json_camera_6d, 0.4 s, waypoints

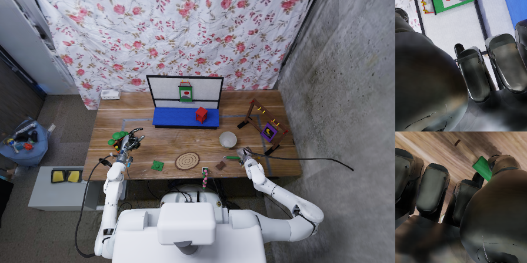R 281 179 1423, -3 45 89, -7 89 -45, 13, tips 4 -160 235, 4 -182 237, 9 -149 145, 31 -152 139, 49 -153 126. L -330 17 1270, 88 -48 2, -30 -51 81, 71, tips -41 132 229, -41 216 227, -17 158 128, 3 162 122, 21 171 111. Camera 1379, 1 -48 -88
{"right": {"position": [0.281, 0.179, 1.423], "rotation": [0.998, 0.069, -0.007, -0.065, 0.890, -0.451], "gripper": 0.013, "thumb": [0.004, -0.160, 0.235], "index": [0.004, -0.182, 0.237], "middle": [0.009, -0.149, 0.145], "ring": [0.031, -0.152, 0.139], "little": [0.049, -0.153, 0.126]}, "left": {"position": [-0.330, 0.017, 1.270], "rotation": [0.381, 0.712, 0.589, -0.296, -0.510, 0.808], "gripper": 0.071, "thumb": [-0.041, 0.132, 0.229], "index": [-0.041, 0.216, 0.227], "middle": [-0.017, 0.158, 0.128], "ring": [0.003, 0.162, 0.122], "little": [0.021, 0.171, 0.111]}}

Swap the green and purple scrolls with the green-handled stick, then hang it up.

{"right": {"position": [0.192, 0.093, 1.386], "rotation": [0.943, -0.319, 0.093, 0.332, 0.890, -0.313], "gripper": 0.000, "thumb": [0.004, -0.160, 0.235], "index": [0.004, -0.182, 0.237], "middle": [0.009, -0.149, 0.145], "ring": [0.031, -0.152, 0.139], "little": [0.049, -0.153, 0.126]}, "left": {"position": [-0.330, 0.017, 1.270], "rotation": [0.381, 0.713, 0.589, -0.294, -0.510, 0.808], "gripper": 0.073, "thumb": [-0.040, 0.133, 0.229], "index": [-0.041, 0.215, 0.227], "middle": [-0.017, 0.158, 0.128], "ring": [0.003, 0.162, 0.122], "little": [0.021, 0.171, 0.111]}}
